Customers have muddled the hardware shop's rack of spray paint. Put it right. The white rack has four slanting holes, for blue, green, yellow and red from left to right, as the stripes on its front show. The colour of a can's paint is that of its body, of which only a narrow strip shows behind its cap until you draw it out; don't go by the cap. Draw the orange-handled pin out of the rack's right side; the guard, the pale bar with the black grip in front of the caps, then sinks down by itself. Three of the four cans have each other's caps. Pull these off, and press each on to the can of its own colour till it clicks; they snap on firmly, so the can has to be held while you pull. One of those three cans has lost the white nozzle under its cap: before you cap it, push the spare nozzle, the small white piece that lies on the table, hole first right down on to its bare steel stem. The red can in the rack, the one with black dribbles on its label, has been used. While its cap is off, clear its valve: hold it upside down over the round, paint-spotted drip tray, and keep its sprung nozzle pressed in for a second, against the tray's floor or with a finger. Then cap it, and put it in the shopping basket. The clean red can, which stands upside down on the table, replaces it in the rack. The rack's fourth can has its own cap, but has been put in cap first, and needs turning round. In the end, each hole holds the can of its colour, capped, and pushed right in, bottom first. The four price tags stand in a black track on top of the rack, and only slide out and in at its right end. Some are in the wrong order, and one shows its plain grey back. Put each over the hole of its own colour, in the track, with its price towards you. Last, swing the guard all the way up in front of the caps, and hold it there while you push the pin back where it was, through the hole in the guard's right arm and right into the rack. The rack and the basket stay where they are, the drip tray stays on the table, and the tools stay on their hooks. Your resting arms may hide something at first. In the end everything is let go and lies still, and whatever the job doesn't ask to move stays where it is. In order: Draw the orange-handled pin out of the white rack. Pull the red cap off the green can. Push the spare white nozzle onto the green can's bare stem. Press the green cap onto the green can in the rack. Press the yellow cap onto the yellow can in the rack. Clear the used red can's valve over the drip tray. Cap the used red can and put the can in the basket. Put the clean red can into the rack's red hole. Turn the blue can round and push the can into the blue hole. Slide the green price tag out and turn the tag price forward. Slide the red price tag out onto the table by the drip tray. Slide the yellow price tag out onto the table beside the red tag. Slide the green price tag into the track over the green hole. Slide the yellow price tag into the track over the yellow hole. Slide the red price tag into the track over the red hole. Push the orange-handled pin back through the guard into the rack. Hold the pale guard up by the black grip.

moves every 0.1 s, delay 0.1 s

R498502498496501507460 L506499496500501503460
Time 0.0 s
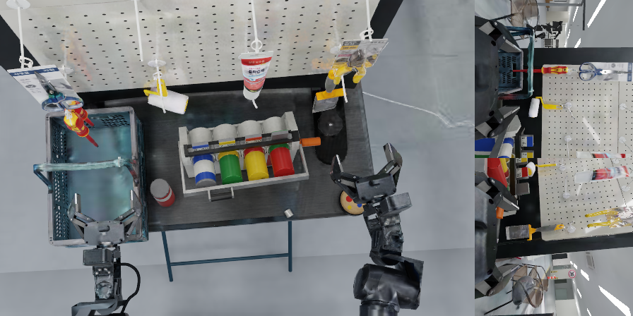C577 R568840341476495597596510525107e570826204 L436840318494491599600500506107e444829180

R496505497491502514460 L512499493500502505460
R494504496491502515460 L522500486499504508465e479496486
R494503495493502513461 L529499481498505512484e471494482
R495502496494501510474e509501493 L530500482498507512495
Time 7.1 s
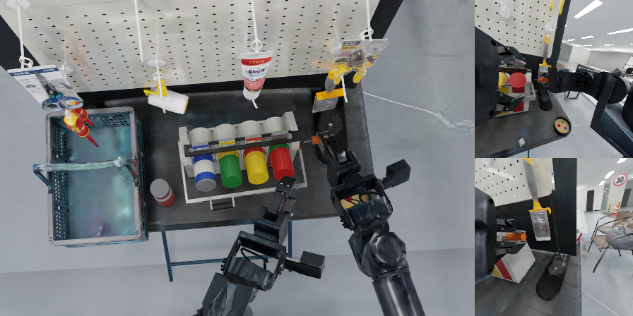C577 R552859347465541585507591459018e588817219 L533846316541536584506591458065e447819217

R502501500
R502501500
R502501500
R502501500
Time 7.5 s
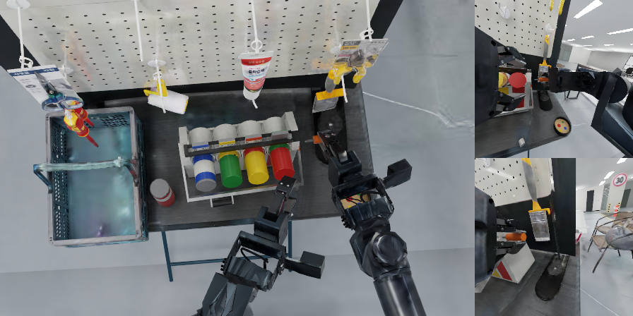C577 R553858348466541585507591459018e588817219 L533846316541536584506591458065e447819217

R502501500
hold
hold
hold
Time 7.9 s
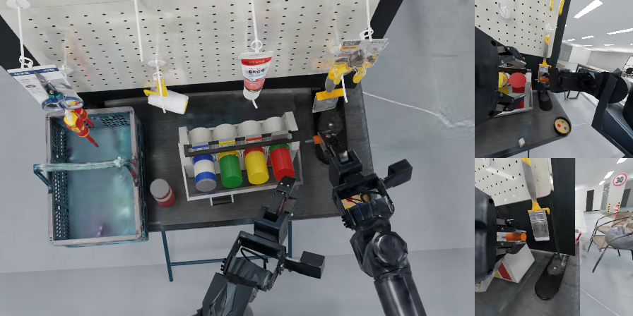C577 R553859348466541585506591459018e588817219 L533846316541536584506591458065e447819217

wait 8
R497500499 L499502503
R494499498 L499504506
R490499498 L496507515
R488500498 L496508520
R490501498 L495505516
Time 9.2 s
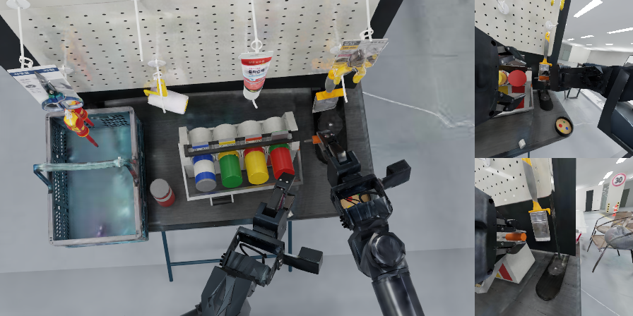C577 R552858347466541585506591459018e587817219 L532848319542536583506591458065e447819219

R492501498 L497503513e501493512
R492501498 L499504513e501492513
R492500498 L497503513
R492500498 L498503510
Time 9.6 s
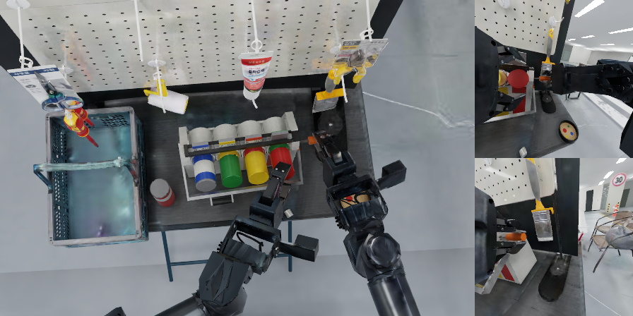C577 R550858347466541585506591459018e586817219 L531851324541536584506591458065e448816222

R494500498e504498501 L500502506
R493501498e504498501 L500501507
R494499499 L500501507
R493499499 L499501508e501493509
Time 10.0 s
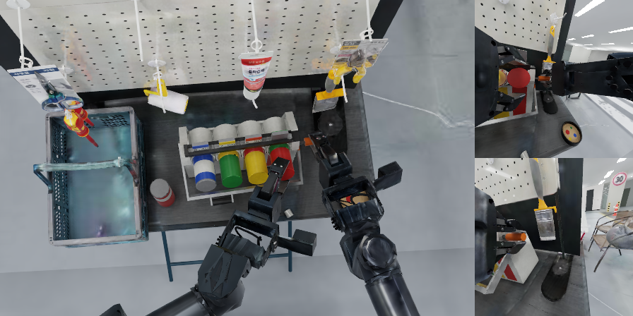C577 R548859346466541585506591458018e587817219 L530852327541536584505591458065e449815224

R492499499 L500501507e500492510
R493500499 L499499505
R495500499 L499499502500499500460
R497499499 L500500501500499500460
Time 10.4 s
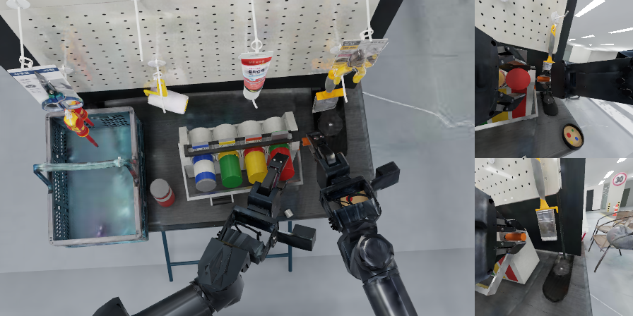C577 R546859346466541585506591458018e586817219 L530853330541536584506591458059e449813226

R497499499 L501500500500500500460
R497500499 L501499500500500500460
R497500500 L501499500500500500460
R497500500 L501500500500500499460
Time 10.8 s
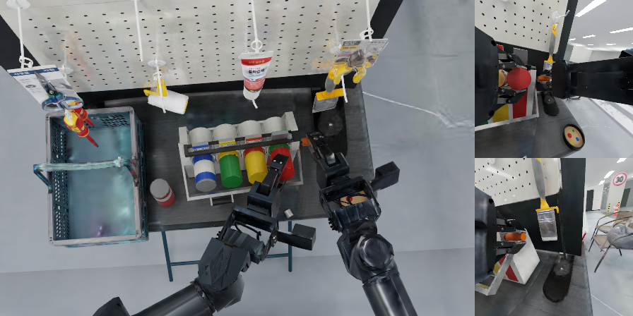C577 R546858346466541585506591459018e586817219 L530853330541536584506591458044e449813226

R497500500
R498500500
R498500499
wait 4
R497500500 L502497493
R496500500 L502494488
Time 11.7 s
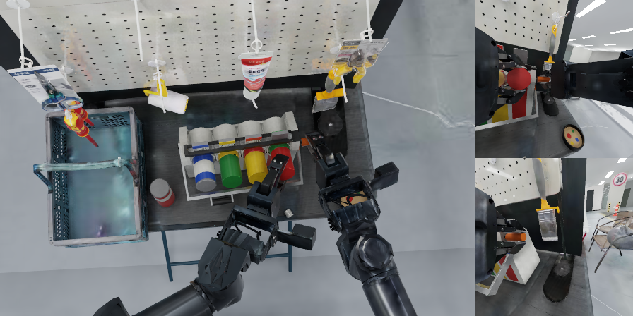C577 R546859346466541585506591459018e586818219 L530853330541536584507590458044e449814226

R496499500 L504489477
R498499500 L505486469
L506487472
R499500500500500500519 L506487472e490502496
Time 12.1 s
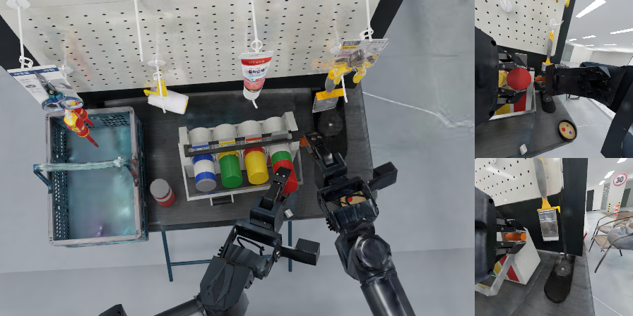C577 R545859346466541585506591459018e586818219 L531849321540536584507590458044e446816223

R499500500500500500519 L504485470e490501496
R499500500500500500515 L507485469
Re506497502 L504485469500501500490
Re507497502 L502484467498501499490
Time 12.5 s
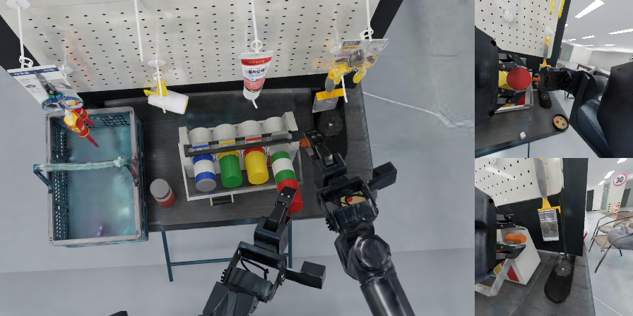C577 R545859346466541585506591459035e586818219 L533844309540537584507590457044e442817221

R502498501 L501487477
R503498501 L493492484494502496490
L484494486488502494490
R503497495 L477492491486502492490
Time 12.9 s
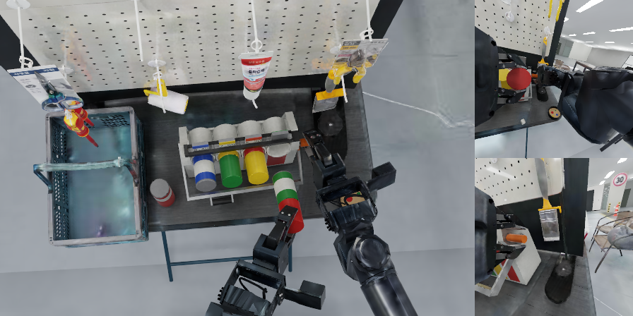C577 R544858346466541585507591459035e588817219 L532841299544543579509586449044e438817218

R505494489 L477492493485502491490
R511491479 L475493495486501492490
R514490471 L477493495487501493490
R512494476500500499500 L484495497492501495490
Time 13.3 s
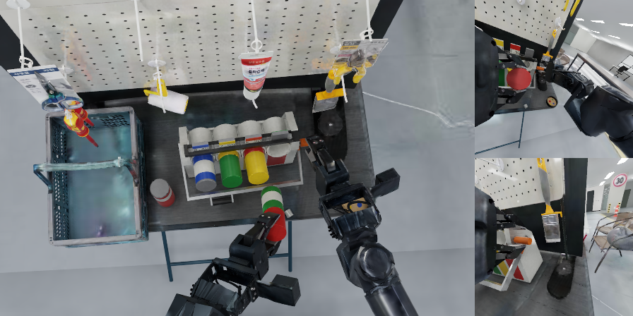C577 R546854341466540585506591459035e591818214 L524840295552554566516570430044e428816215

R507498476502498495528 L483494497491501494490
R505496473504497491528 L480496493486502493490
R500498472507495487519 L474493495485502492490
R495502474508493484505 L474493495485502492490
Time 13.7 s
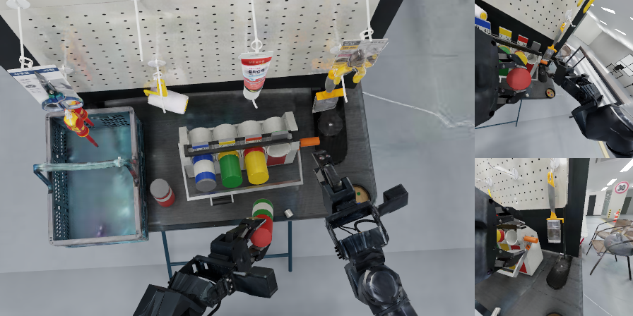C577 R548851331467538586516592465060e598819205 L517839291560560553519553418044e421815212

R494503475508493484500 L473494495485501492490
R495501477509493484500 L474494495485501492490
R494502476509493484500 L484496499492501496490
R494503476508494485500 L492498503
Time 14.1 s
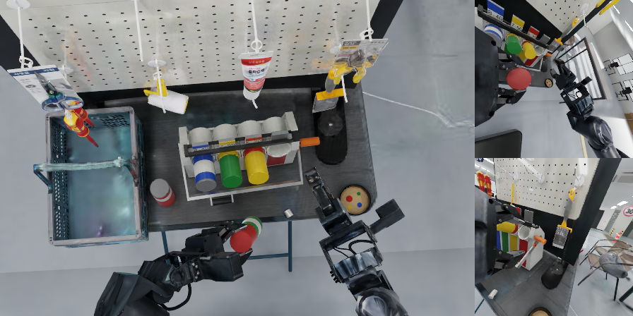C577 R545850322467534588540589481063e603818198 L508838288568563537521531407044e416814208

R494503476508494485500
R493502477509493484500
R493501477509493484500
R494501477508493484500
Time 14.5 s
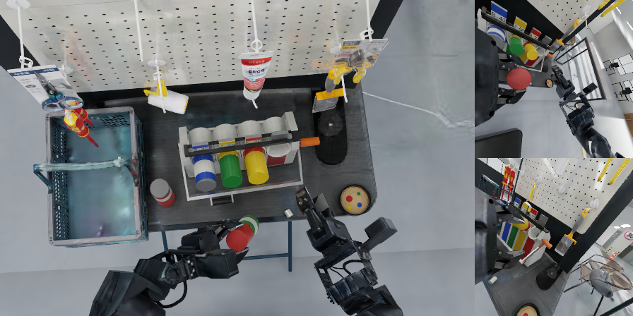C577 R542850313466529589561579498063e607816194 L507838289568563537521531407044e415813208

R494502476508493484500
R495502477509494484500e508496488
R494502477508494484500e507496489
R493503477508494485500
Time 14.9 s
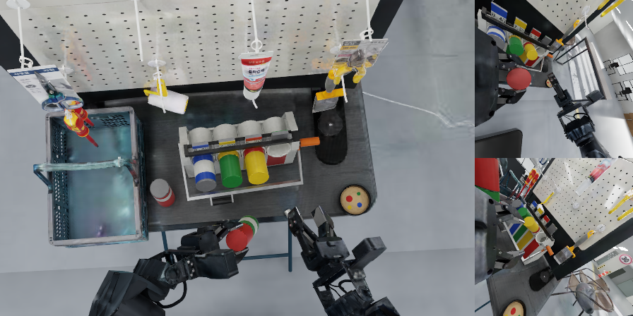C577 R539849304464525590577562514063e611814190 L507837289568563537521531407044e415813208

R494502477508493485500
R494502476508493484500
R495501477509493484500
R494501478509494484500
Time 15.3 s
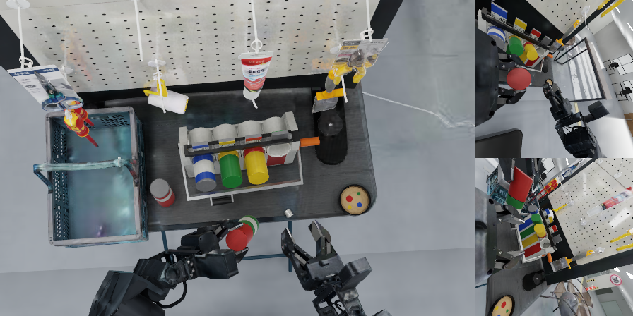C577 R536849296461521589586543528063e614812188 L507837289568563537521531407044e415813208

R494502479508494484500
R492501480508493485500
R489501484509493484500
R486502488509494484500
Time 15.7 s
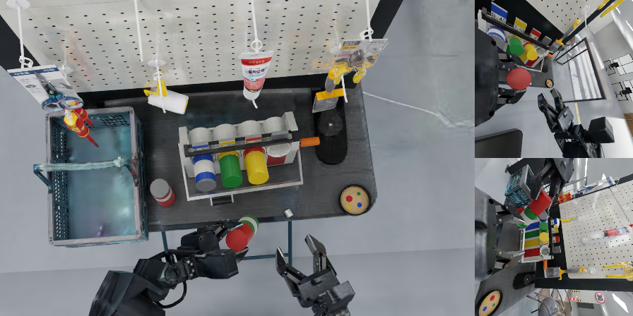C577 R532849287456518588590514542063e617809187 L507837289568563537521531407044e415813208

R482500494509494485500
R479499498509494485500
R479497501509494486500
R482497501508495489500
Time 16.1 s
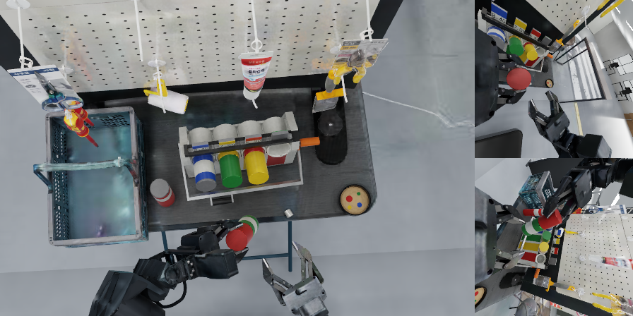C577 R525849283452517586586487550063e617810189 L507837289568563537521531407044e415813208

R486497501506496491500
R492499501503498495500
R493498502503498496500
R493500501503498495500
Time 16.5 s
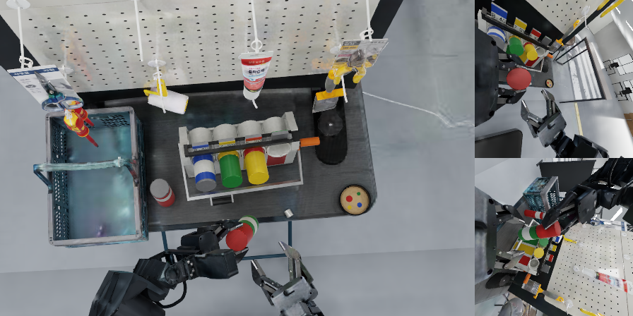C577 R520849283450517585581474553063e615811192 L507837289568563537521531407044e415813208

R493500500503498495500
R493499500503498495500
R493499500503498495500
R492498501503498495500e495504501
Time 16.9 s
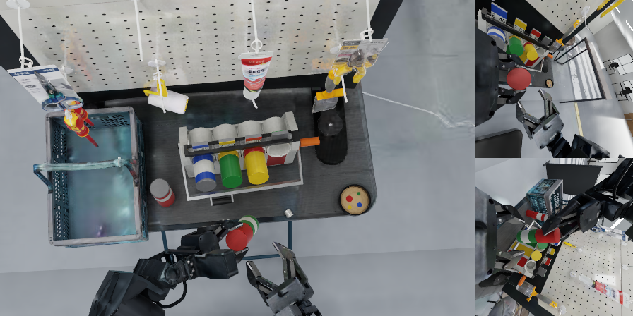C577 R517849283448517584577466554063e614811193 L507837289568563537521531407044e415813208

R495499501502499497500e496503499
R499499501
hold
hold
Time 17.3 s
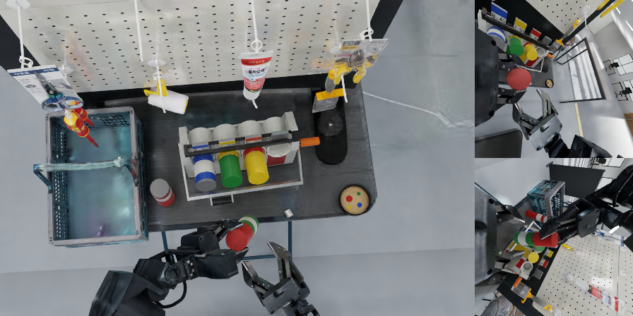C577 R515849283448517583575462555063e613812194 L507837289568563537521531407044e415813208

hold
R499501504
R497501507
R492501514
R489501520500500501500
R487501524
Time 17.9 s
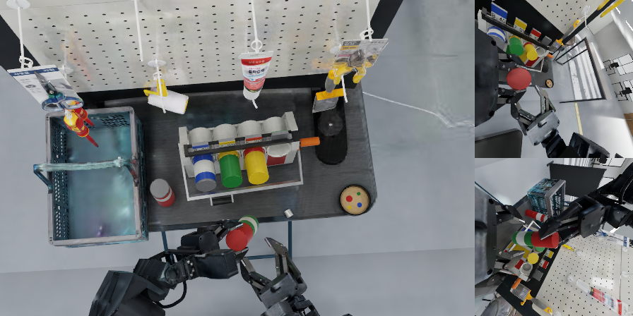C577 R513850286448517583575462555063e610814195 L507837289568563537521531407044e415813208

R487500524
R489500520500500502500
R491500516
R495500509500500500460
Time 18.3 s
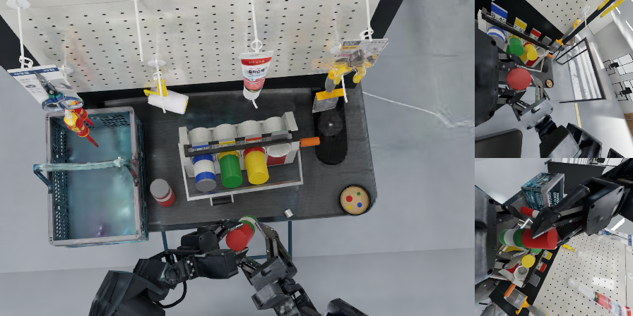C577 R508851294447516583575463555063e605817200 L507837289568563537521531407044e415813208

R498498504500500500460
R500500501500500500460
R500500500500500500460
R500500500500500500460
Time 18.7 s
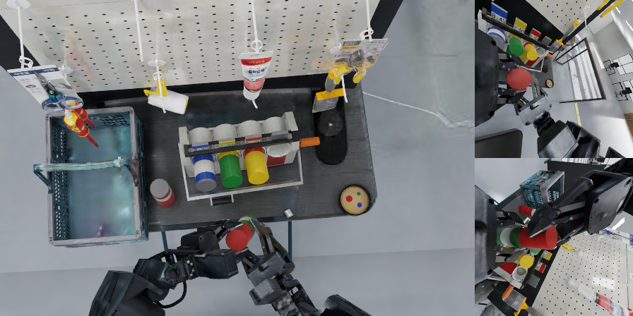C577 R508850296447516584575463554044e603817201 L507837289568563537521531407044e415813208

R500500500500500500460
L500495498
L499491497
L498488496
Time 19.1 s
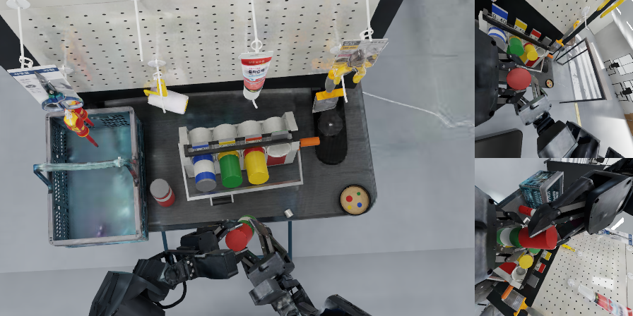C577 R508850296447516584575463554044e603817201 L506836288568563537521531407044e415813208

L498488495
L497486494
L497484494
L496485494
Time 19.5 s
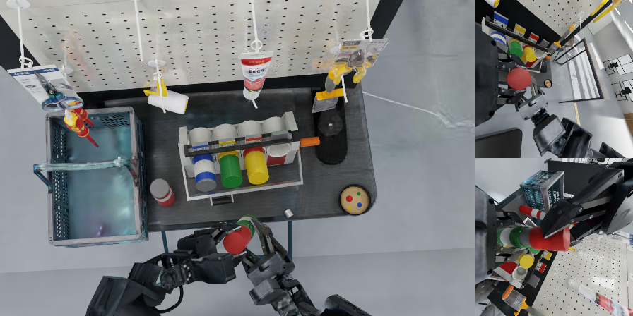C577 R508851296448516584575463554044e603817201 L506831287568563537521532407044e413812208

L496487494
L497489494
L498491495
L498493497
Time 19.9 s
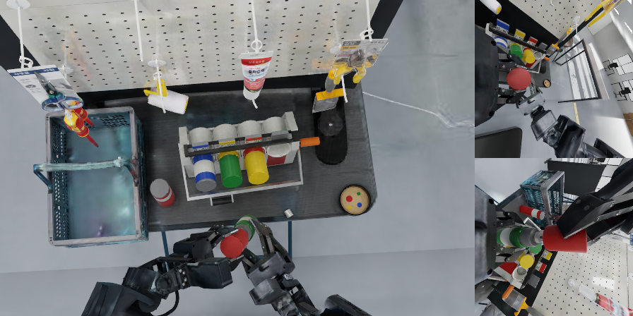C577 R508851296448516584575463554044e603817201 L504825284568563537521532408044e412811209

L498496498
L498496497
L498496496
L498495497
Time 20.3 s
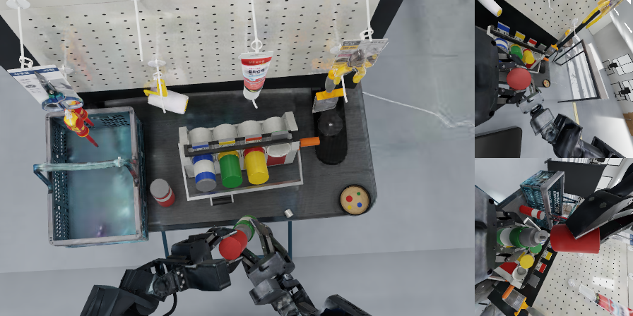C577 R508851296448516584575463554044e603817201 L504822283568563537521532408044e412810209

L499497498
hold
hold
L500502499
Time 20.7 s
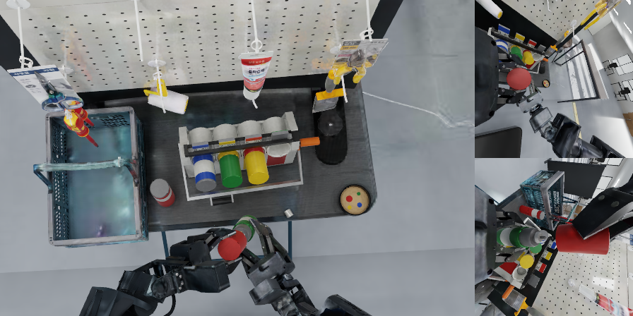C577 R508851296447516584575463554044e603817201 L503821283568563537521532408044e412810209

L500502499
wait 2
R502505504498501501490 L497505501499497500490
R504511507496502503490 L495509502498495500490
R508521514494504504490 L493514504497491499490
R511528517492505505490 L490518507497488499490
R510527516492505505490 L490518505496490499490
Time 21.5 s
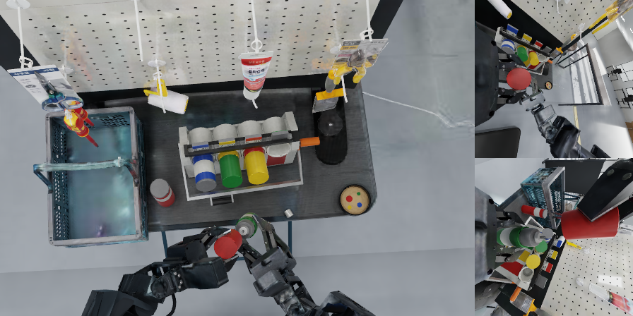C577 R510857299449520584579471554044e601818201 L501825284565564542530529409044e413812207

R510525517493505505490 L490518505496490499490
R510527518492505506490 L489519507496488499490
R512530519491506506490 L489521506495488499490
R509530519491506506490 L488521506495487499490
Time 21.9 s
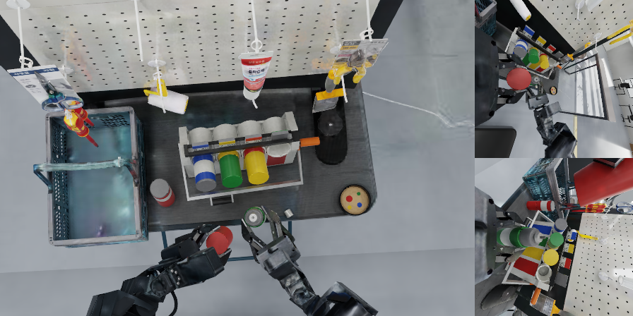C577 R514867305452525584583482552044e596820202 L497831287559565547543524413044e416816204

R506531519491506506490 L488521507496487499490
R504530518491505506490 L489520506496488499490
R501530514494504505490 L486524507494485499490
R499531510496503503490 L484528509494483499490
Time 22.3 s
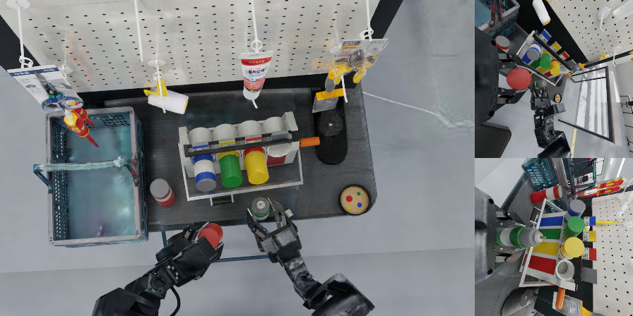C577 R517881312456533584588497547044e587823205 L491841290549568554560518422044e423821199

R497527504497502501490 L484531509493482499490
R498517502 L483532509493482499490
R498507502500500500520 L484530509494482498490
R499503501500500500520 L483531509493481498490
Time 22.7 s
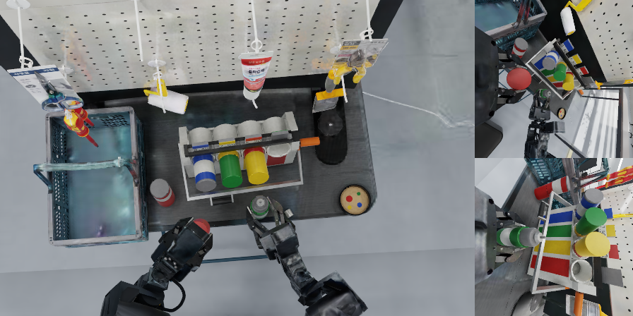C577 R517890314458534584589500545045e579824208 L484852294536573559578511439044e434825196

R501503500500500500518 L486532509493481498490
R501502499500500500506 L489531511493481499490
R501502499 L494533511493482498490
R500502499 L498533512493482498490e532499509
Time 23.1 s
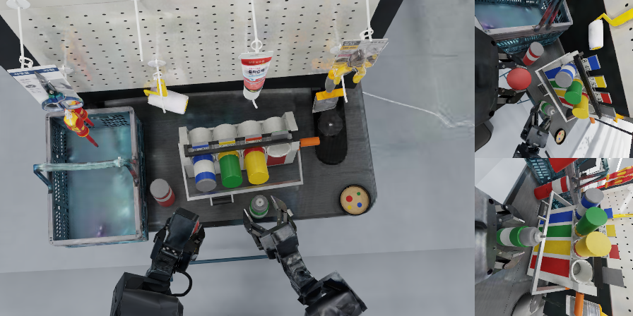C577 R517890314457534584589500545063e579824209 L478865299520578559592505461044e447828195

R502500495 L499533513493482498490e513497516
R504499491e514498497 L498531515494482499490
R511497481e526498489 L494530515495483500490
R515493473 L496531513495485499490
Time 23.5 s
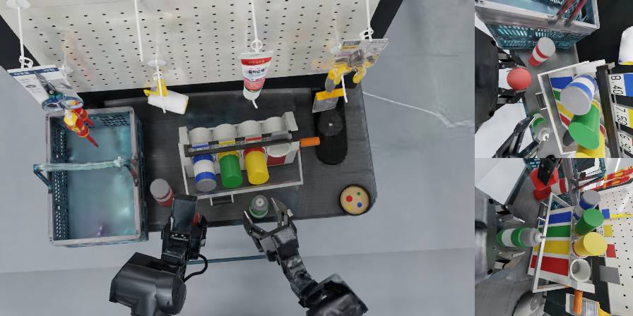C577 R517888312457533584589501545063e582823207 L478879304507583556599501486044e453827201

R524493473496499497500 L496532511496491500490
R529497475492499496500 L498531509498496500490
R534496490489498493468 L500523505e488496509
R536498501486497491468 L501517501e485497507
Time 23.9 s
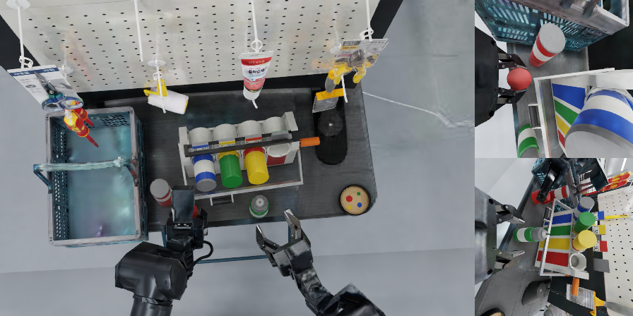C577 R526886303458541581589501546059e596820202 L477891308502585553600499498044e453825206

R527495516487497492478 L495509501500501502515
R517497524488498492494 L498503500500501501515
R507497522492498494500 L500500501500500501513
R503496518495499496500 L500500500500500500505e488497504
